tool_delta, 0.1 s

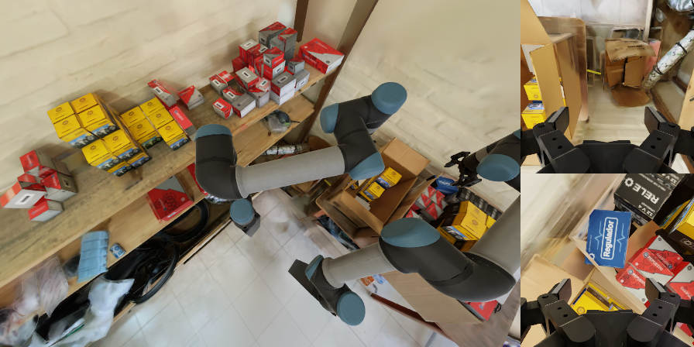R 879 683 286, 15 99 -3, -16 -1 -99, 85. L 376 577 384, 18 97 16, -68 0 73, 85. Camera 1049, 1 92 39, 100 -1 0

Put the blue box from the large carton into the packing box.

R526504511498502518499 L500500500500500500501
